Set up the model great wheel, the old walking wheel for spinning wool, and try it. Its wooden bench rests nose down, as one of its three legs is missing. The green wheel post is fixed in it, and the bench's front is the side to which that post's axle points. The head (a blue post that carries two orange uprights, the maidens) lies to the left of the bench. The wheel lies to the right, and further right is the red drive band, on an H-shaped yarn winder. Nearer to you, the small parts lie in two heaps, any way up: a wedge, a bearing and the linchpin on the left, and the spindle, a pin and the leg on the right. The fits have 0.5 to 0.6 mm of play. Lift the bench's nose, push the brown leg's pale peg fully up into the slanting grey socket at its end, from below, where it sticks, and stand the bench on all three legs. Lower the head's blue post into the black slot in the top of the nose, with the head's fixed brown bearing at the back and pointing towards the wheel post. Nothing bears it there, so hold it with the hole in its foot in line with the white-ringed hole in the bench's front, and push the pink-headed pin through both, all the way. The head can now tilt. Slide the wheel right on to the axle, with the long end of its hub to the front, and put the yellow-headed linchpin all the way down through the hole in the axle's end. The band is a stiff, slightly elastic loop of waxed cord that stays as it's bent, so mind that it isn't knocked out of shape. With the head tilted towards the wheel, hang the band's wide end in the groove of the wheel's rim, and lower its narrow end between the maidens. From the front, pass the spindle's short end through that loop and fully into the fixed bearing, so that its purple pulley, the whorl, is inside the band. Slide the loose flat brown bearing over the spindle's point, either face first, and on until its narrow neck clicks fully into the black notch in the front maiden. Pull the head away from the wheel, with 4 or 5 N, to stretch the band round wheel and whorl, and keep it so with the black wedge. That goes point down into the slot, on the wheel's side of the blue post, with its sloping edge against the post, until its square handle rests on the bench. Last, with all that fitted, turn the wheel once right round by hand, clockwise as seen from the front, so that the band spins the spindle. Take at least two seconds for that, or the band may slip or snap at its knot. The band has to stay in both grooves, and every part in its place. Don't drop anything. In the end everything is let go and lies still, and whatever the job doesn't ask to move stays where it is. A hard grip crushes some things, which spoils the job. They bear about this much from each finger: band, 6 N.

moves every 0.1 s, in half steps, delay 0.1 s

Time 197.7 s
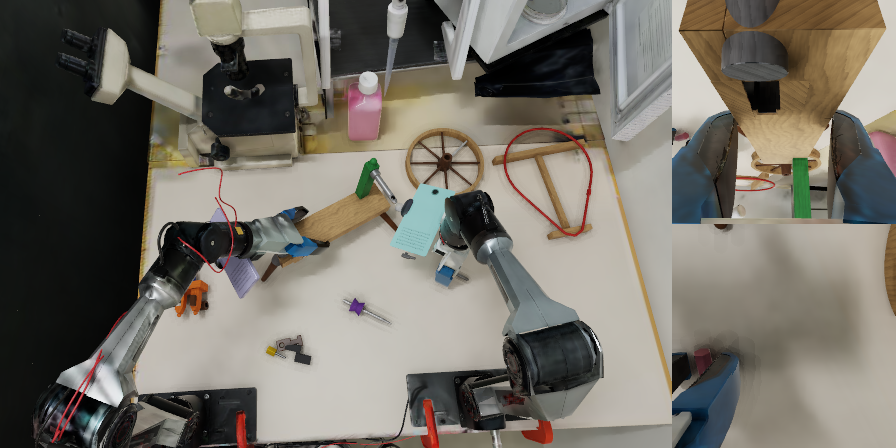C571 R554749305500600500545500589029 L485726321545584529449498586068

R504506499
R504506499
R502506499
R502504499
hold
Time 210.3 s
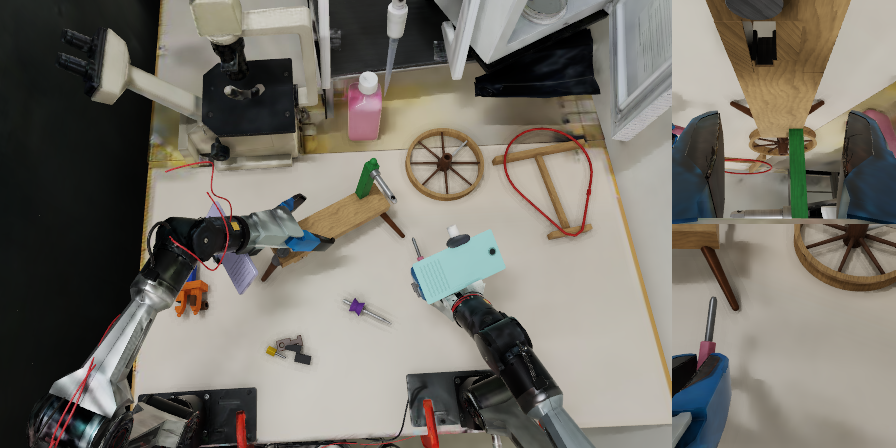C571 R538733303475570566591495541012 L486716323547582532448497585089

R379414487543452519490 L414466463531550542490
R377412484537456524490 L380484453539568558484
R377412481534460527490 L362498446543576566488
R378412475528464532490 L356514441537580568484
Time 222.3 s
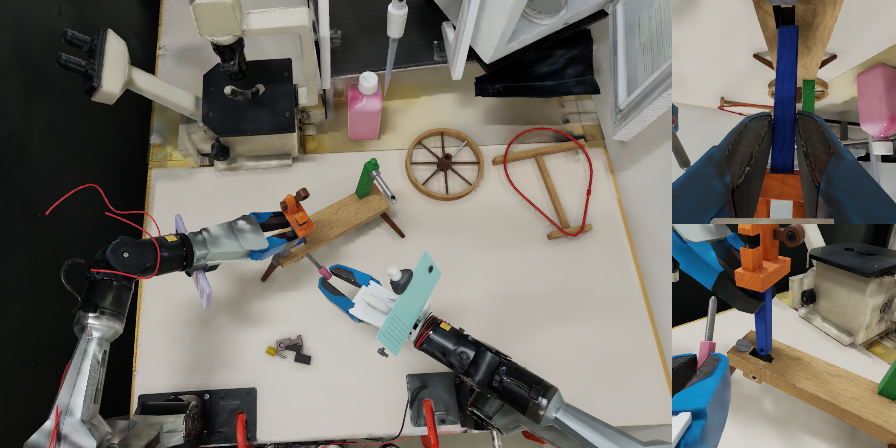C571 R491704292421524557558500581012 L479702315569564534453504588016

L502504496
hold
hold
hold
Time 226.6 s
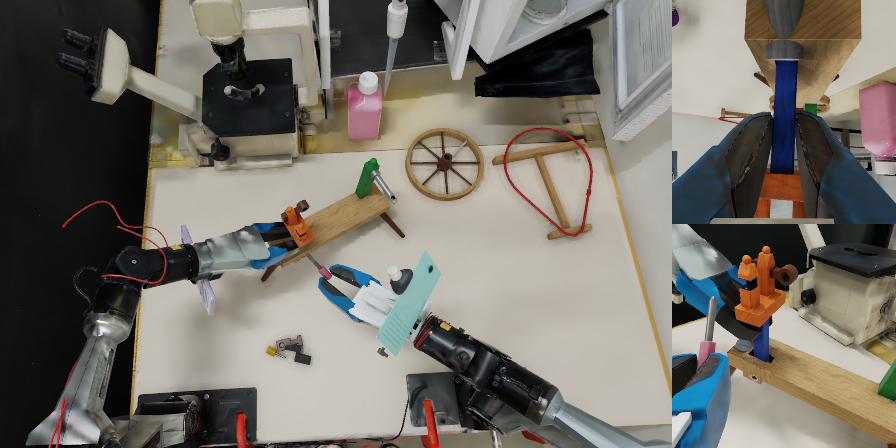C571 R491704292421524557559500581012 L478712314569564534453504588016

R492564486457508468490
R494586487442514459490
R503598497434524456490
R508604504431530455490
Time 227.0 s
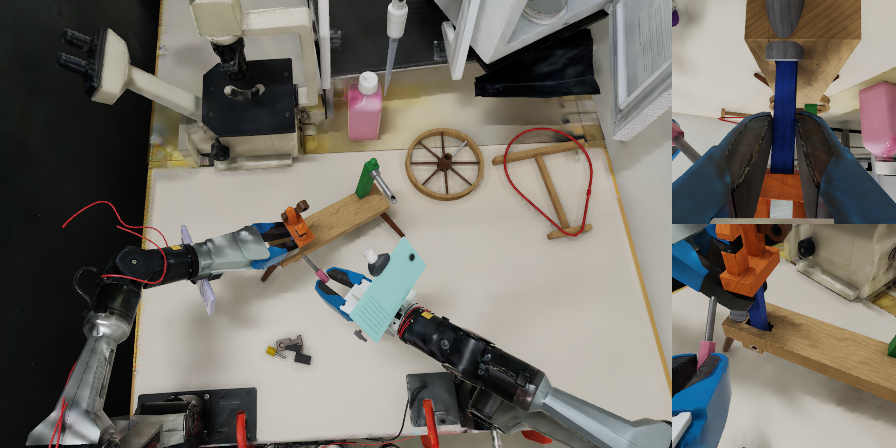C571 R489713292431550552564507577012 L478713314569564534453504588016

R496600498429532459490
R483594491429532462490
R486564488450524476490
R496534485473512488490
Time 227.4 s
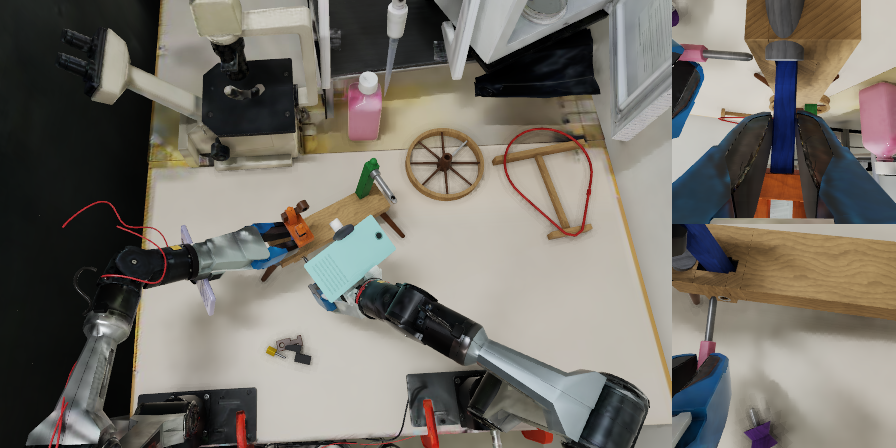C571 R487729293455581537578516560012 L478713314569564534453504588016

R504514486489506496490
R505506491494502499490
R504504492
R505504493
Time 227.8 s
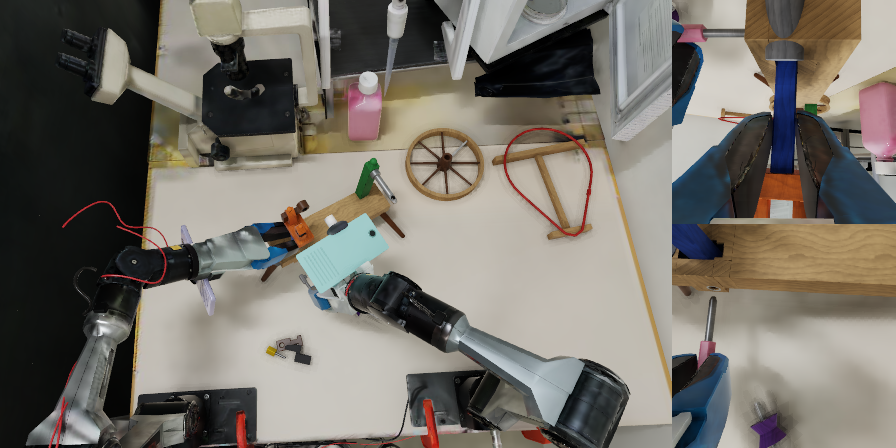C571 R487731292458585533581518556012 L478713314569564534453504588016

R504504492
R503504495
R503502497
hold
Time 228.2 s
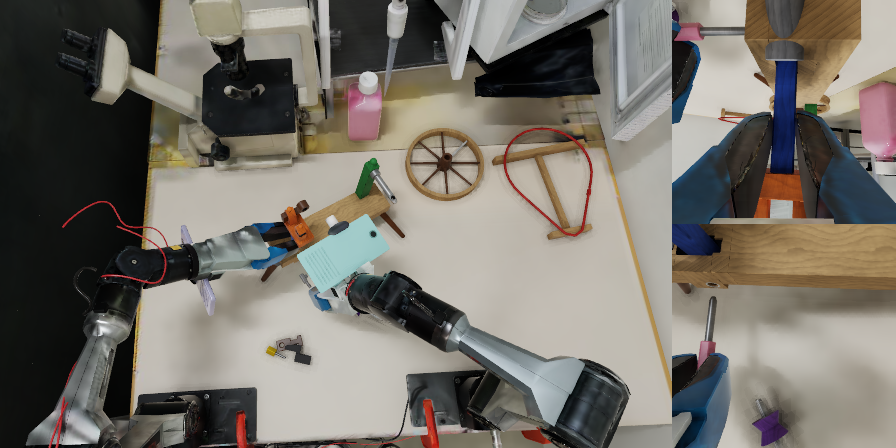C571 R487732292459585532581519555012 L478713314569564534453504588016

hold
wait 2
R498498504
R493496508
R493494511
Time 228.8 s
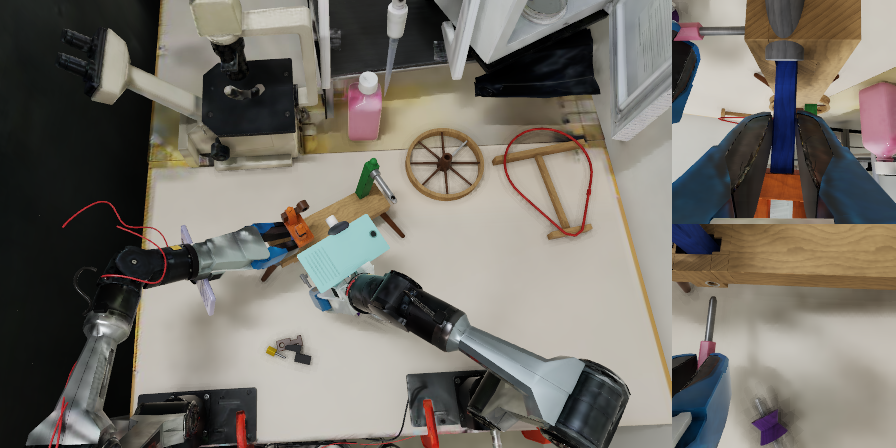C571 R487732292459585532581518556012 L478713314569564534453504588016

R492494509
R492496506
R495498504
R495498504
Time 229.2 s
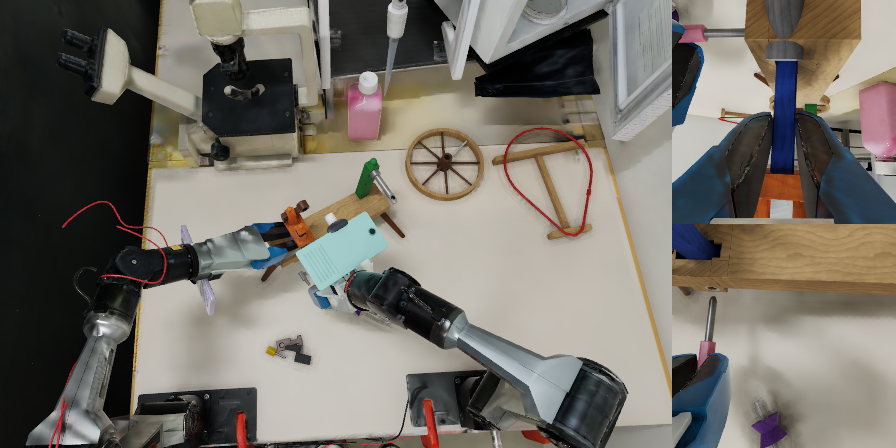C571 R487731292459585532581518556012 L478713314569564534453504588016

R495498504
R495498504
R497498503
R497498503
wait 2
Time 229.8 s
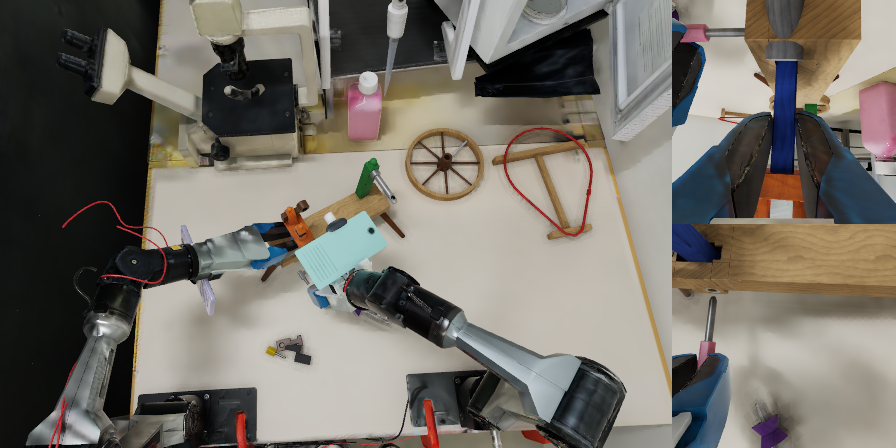C571 R487731293459585532581518556012 L478713314569564534453504588016

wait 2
R497498503
R494498505
R492498512
R493500513
R495500509
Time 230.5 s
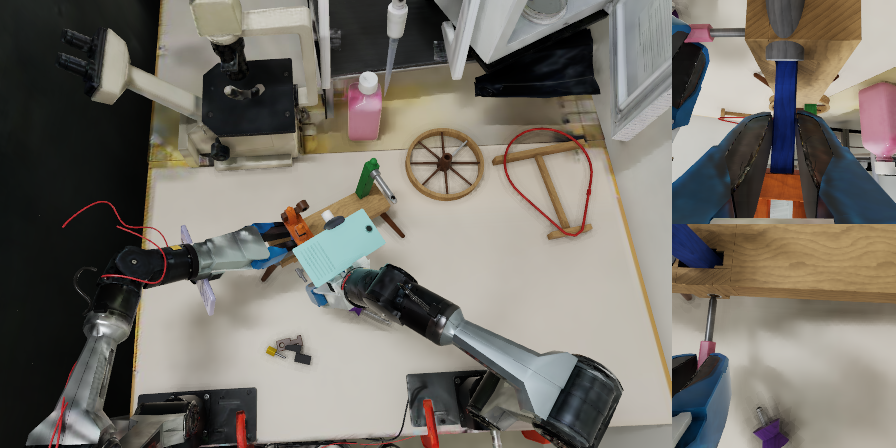C571 R486731294459586532581519556012 L478713314569564534453504588016

R495498509
R495496509
R496496508
R496496508
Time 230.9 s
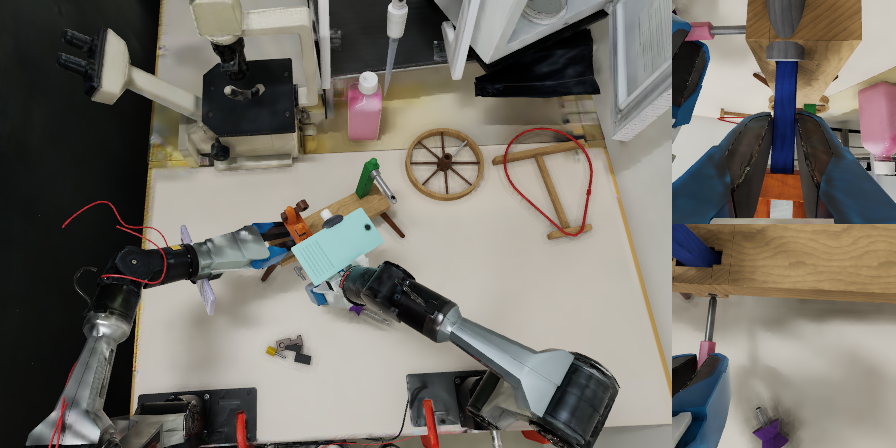C571 R485731294459586531581518556012 L478713314569564534453504588016

R496496508
R496496508
R495496507
R495496507
R495498507
R497498505
R497498505
R497498505
R497498505
R497498503
R497498503
hold
R497498503
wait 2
R502500496503502500490
R504500492
R505500491503504500490
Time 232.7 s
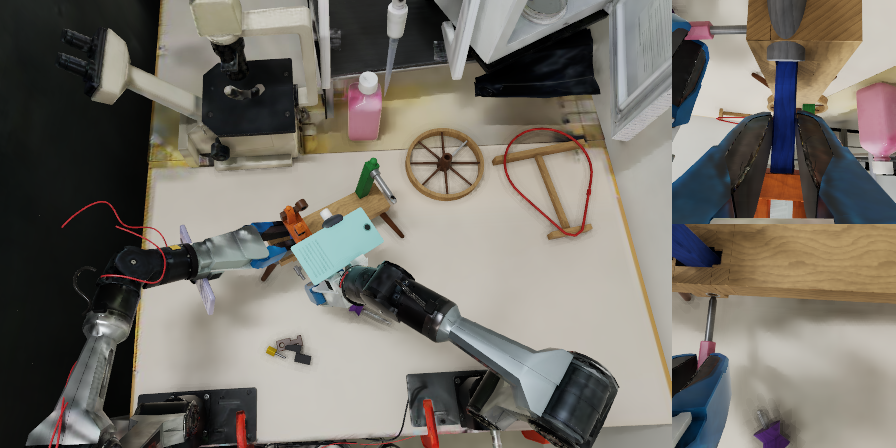C571 R485731294459586531581519555012 L477713314569564534453503588016

R508496494
R511490494
R511490494
R511492494
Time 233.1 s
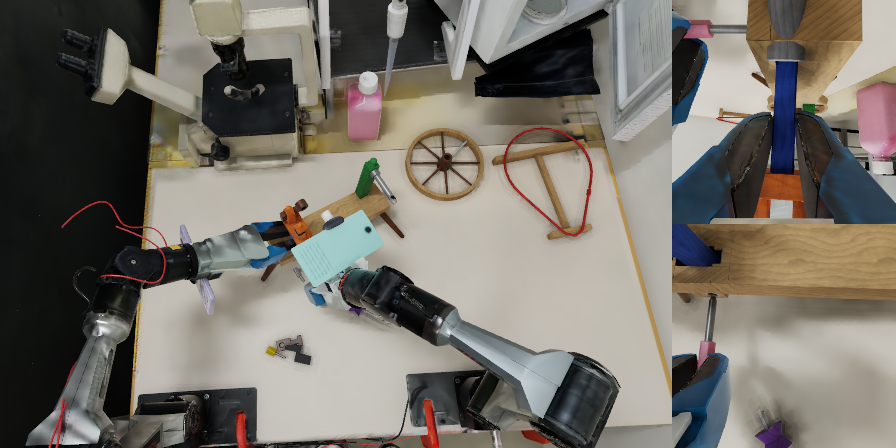C571 R485732294459585533582519554012 L477713314569564534453503588016

R511490494
R511492494
R511492494
R511492494
R511494494
R509502492
R507504492
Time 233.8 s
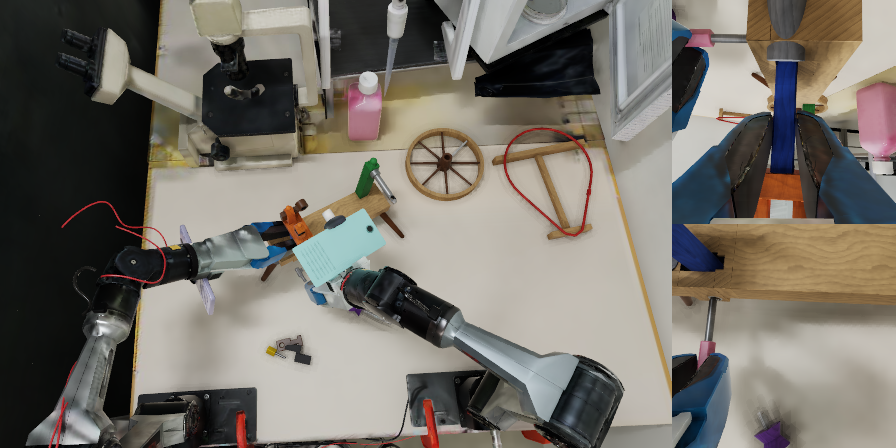C571 R485730294459584534582518554012 L477713314569564534453503588016

R505504493
R505504493
R505506493
R503506495
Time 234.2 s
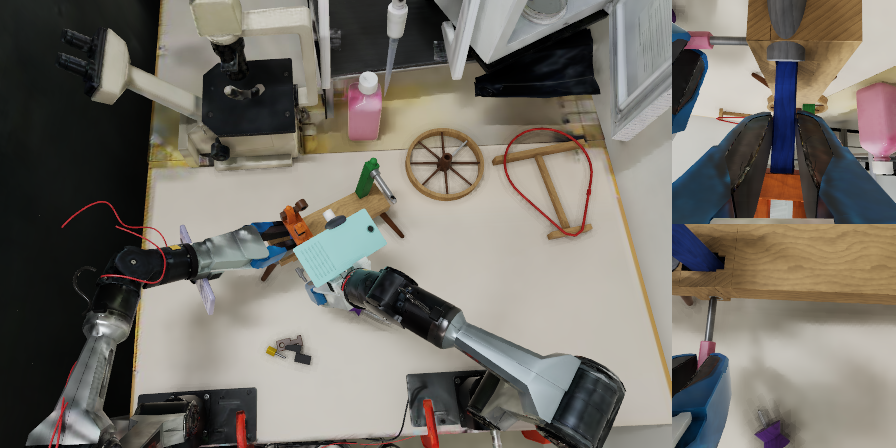C571 R485729294459584534582518554012 L477713314569564534453503588016

R503506495
R503506495
R502504496
hold
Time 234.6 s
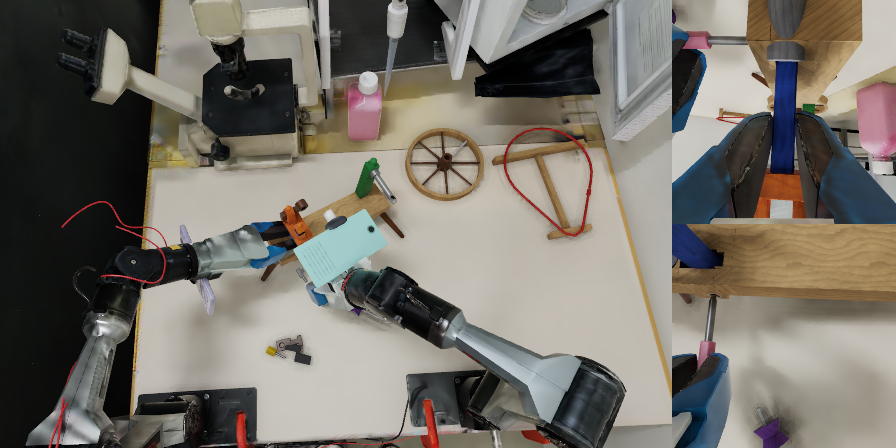C571 R486730294459585534582518554012 L477713314569564534453503588016

hold
R498502501
R495502504
R493502508
R490502513
R493504511
R495502509
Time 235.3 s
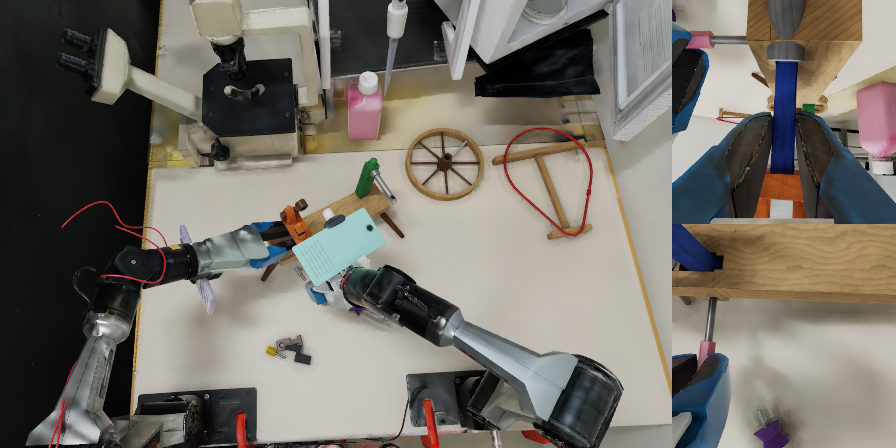C571 R486730294459585534582518554012 L477713314569564534453503588016

R498500507
R497500505
R497500505
R497500505
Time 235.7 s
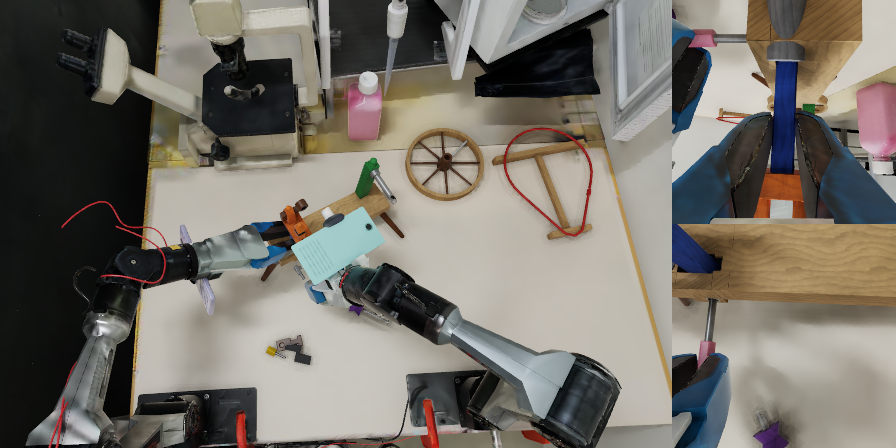C571 R485730295460585533582518554012 L477713314569564534453503588016

R498500504
hold
hold
hold
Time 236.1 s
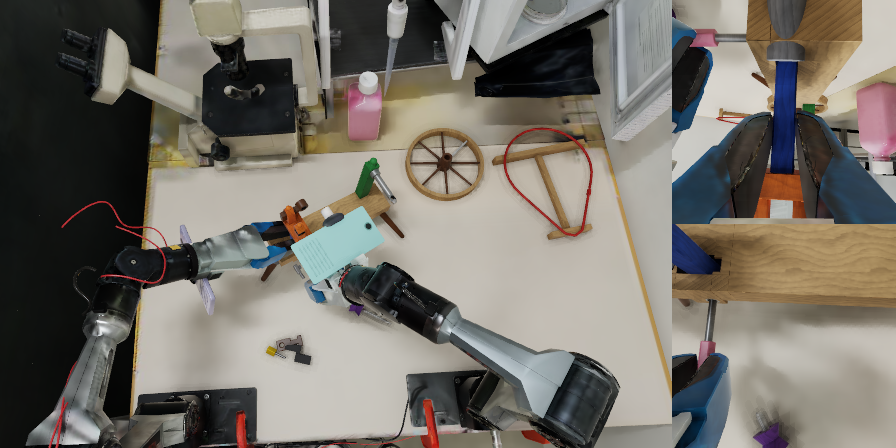C571 R485730295460585533582518554012 L477713314569564534453503588016

R497500505 L497500503
R495500507 L495500507
R492498512 L495500507
R491498515 L497500505
R493498511 L497498505
R493498511 L497496505
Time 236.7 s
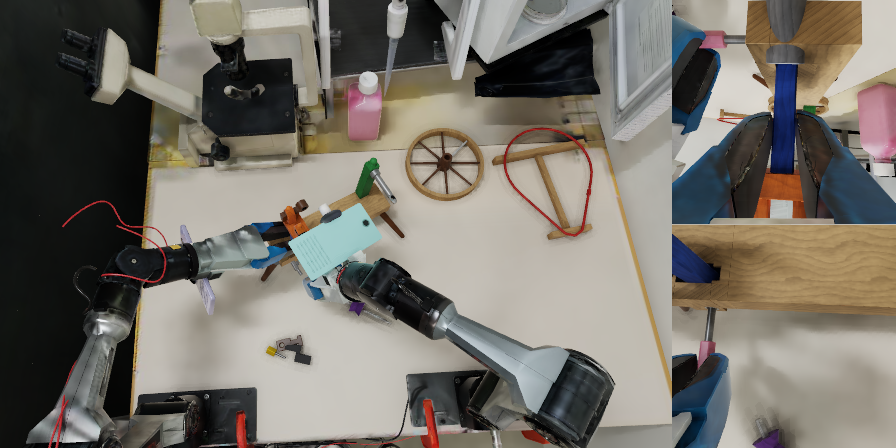C571 R484730297460585533582518554012 L477713314569564534453504588016

R493498513 L497496505
R493498511 L497496505
R493498513 L498496504
R491498515 L498498504
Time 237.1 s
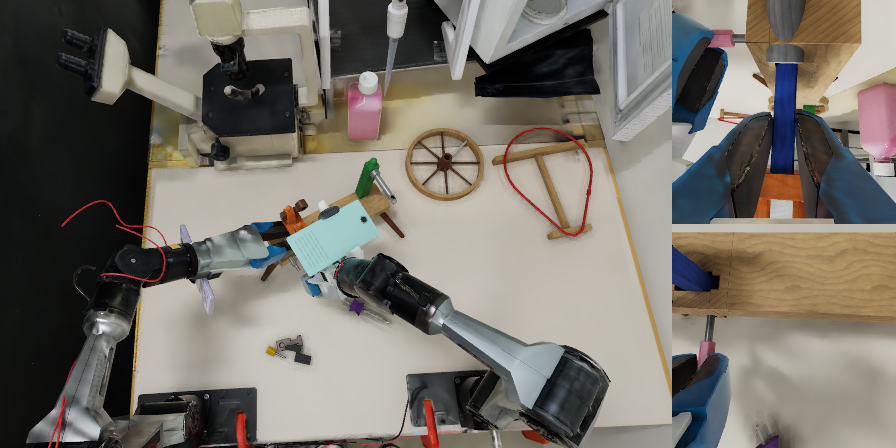C571 R483730298460585533582518554012 L477713314569564534453504588016

R493498511 L498500504
R497498505 L498500504
R498498504
hold
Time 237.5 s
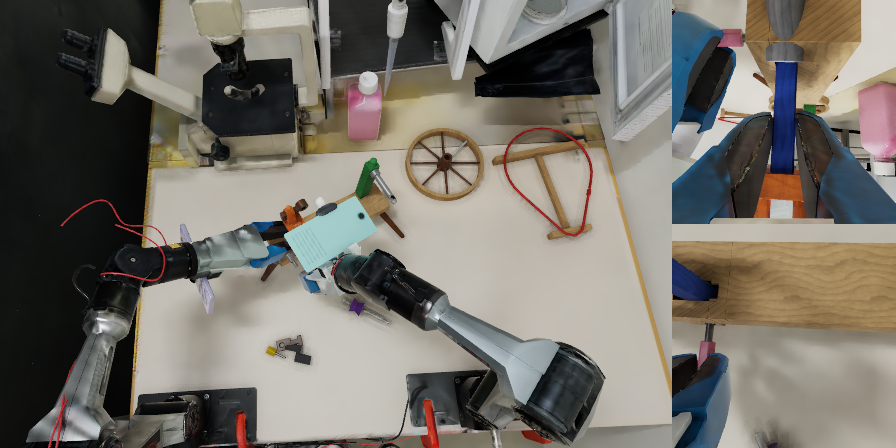C571 R482730300460585533582518554012 L477713314569564534453504588016

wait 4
R495498507 L500500497
R493496513503498500490 L503500495
R493498511 L503500495
R493496511 L502500493
R493496513 L502500493
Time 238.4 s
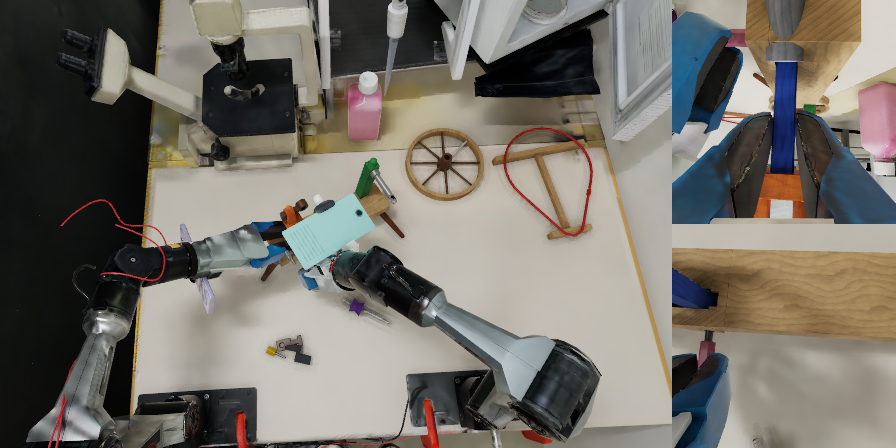C571 R481730301460585533582517555012 L477713314569564534453504588016

R493496513 L502500493
R491494515 L502500493
R491494515 L502500493
R493494513501500502490 L503502495
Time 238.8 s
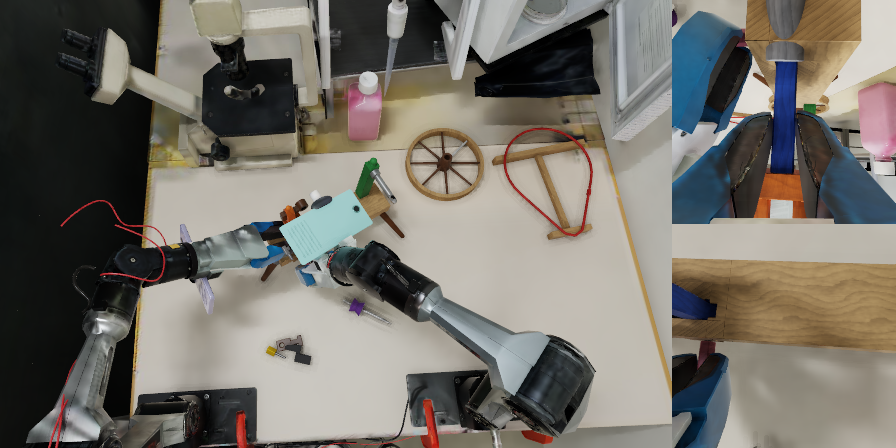C571 R480730303460585533582518555012 L477713314569564534453504588016

R493494511 L503502495
R493494511 L502500496
R493494511
R493494511
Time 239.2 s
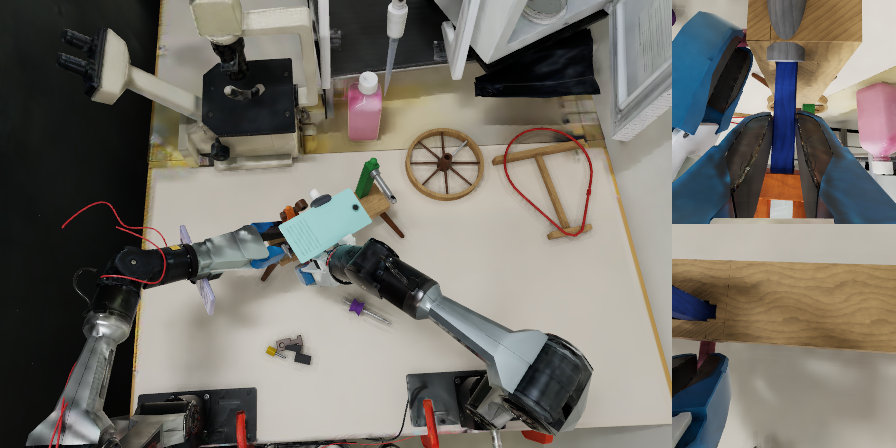C571 R480730303460586533582518554012 L477713314569564535452504588016

R493494511
R495494509
R495496509
R495494509
R495494509
R495496509
R495496507
R495496507
R495496507
R495496507
R495496507
R497496505
R497496505
R497496505
R497496505
R497496505
R497496505
R497496505
R498498504
R500500500500500500490
R500500500500500500514
R500500500500500500513
R500500500500500500510
R510506490
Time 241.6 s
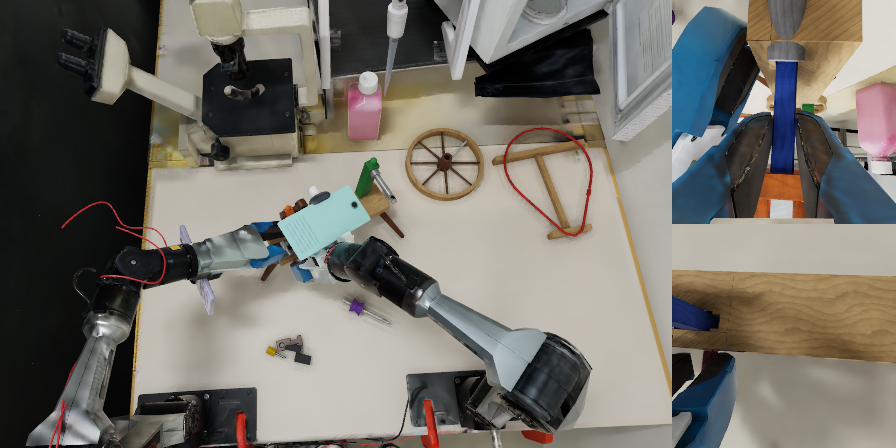C571 R479729305458584534582519554023 L477713314568564535452504588016

R510506490
R510506490
R508506491
R508506491
R508506491
R508506491
R507506492
R507506492
R507504492
R504504492
R504504492
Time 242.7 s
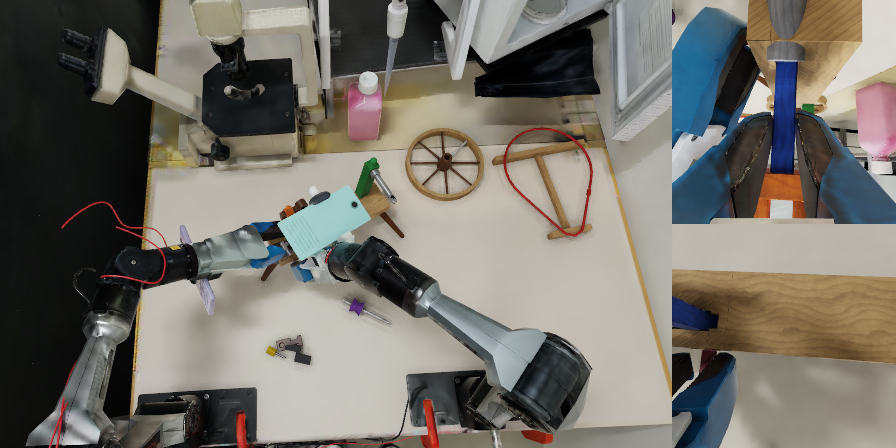C571 R479730305459585534582518555024 L477713314569564535452504588016

R502502493
R502502493
R501502494
R499502496
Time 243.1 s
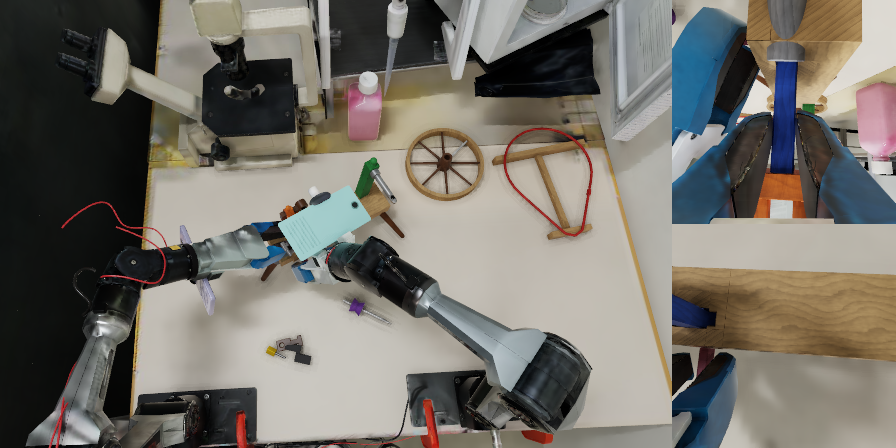C571 R480730305459585534582517555024 L477713314569564535452504588016

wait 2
R515492478
R532482457
R567484472514480486500
R594492496529462472500
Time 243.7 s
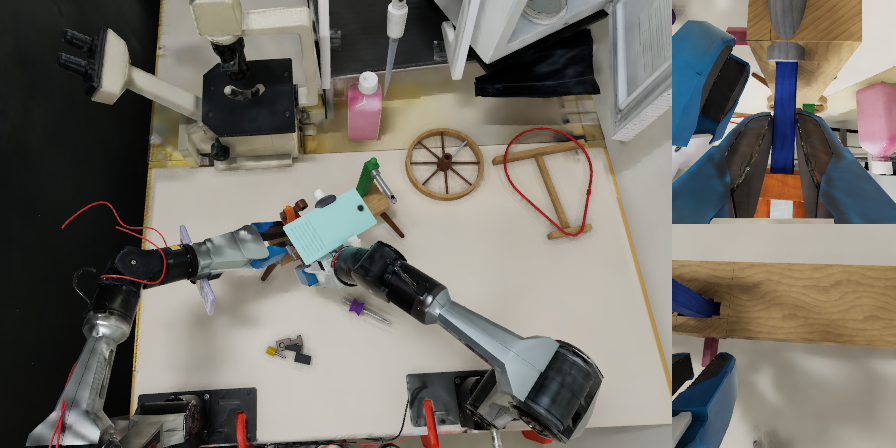C571 R482728303459584534582518555024 L477713314569564535452504588016

R623502529544438452507
R644508551552426440507
R654512561553418432508
R657512561549416427505
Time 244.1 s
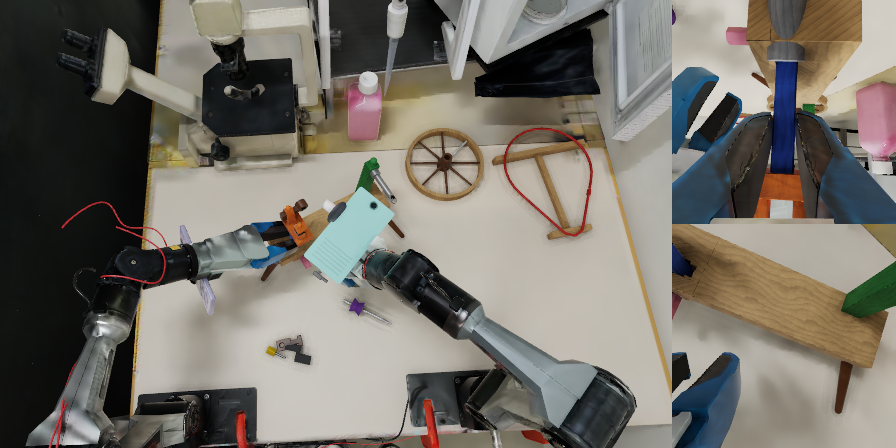C571 R498725305464584540564492576030 L477713314569564535452504588016

R651514561541416423507
R645514563536416417505
R634514577529414415506
R624512588525414413500
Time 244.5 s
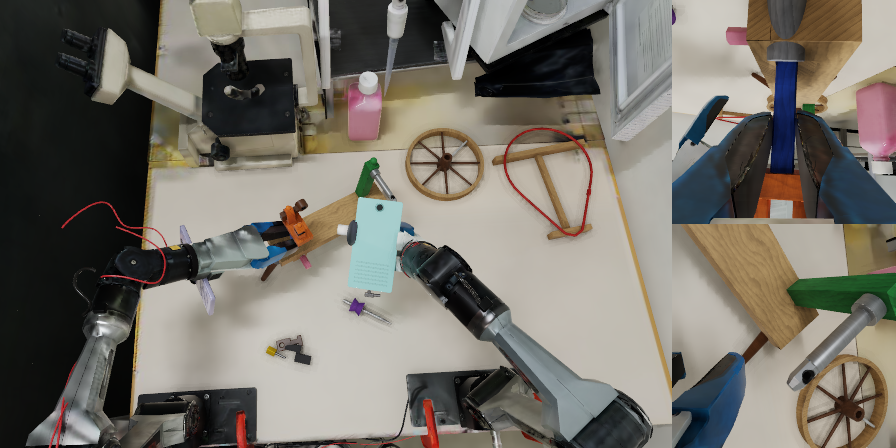C571 R522726315477585547514455588039 L477713314569564535452504588015

R611510606520414413500
R596506623517414412500
R583498641514412412500
R573494652512412413500
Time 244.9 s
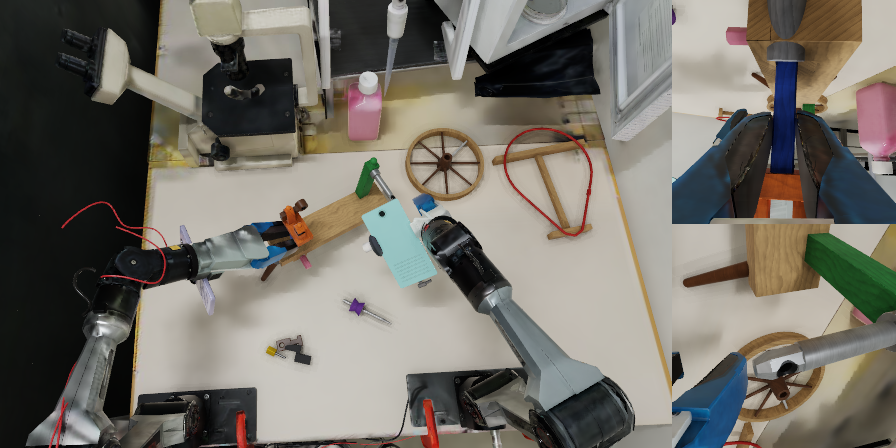C571 R541728330494587548452455575043 L477713314569564535452504588015

R568496656507412413500
R567500654504412412500
R543500604501440440500
R519500556502466468500
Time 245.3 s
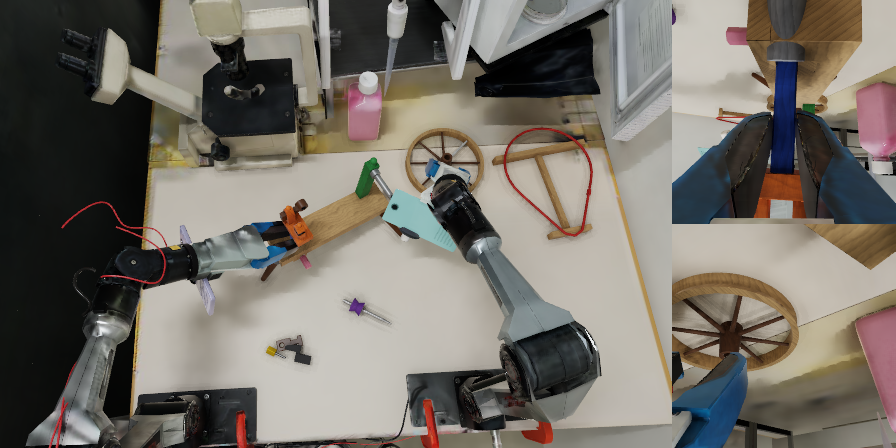C571 R552728356510584554406490533043 L478713314569564534453504588016

R525520518496492485500
R529526507495500491500 L497502503
R531528506495502491500 L497502503
R529528505495502491500 L497502503
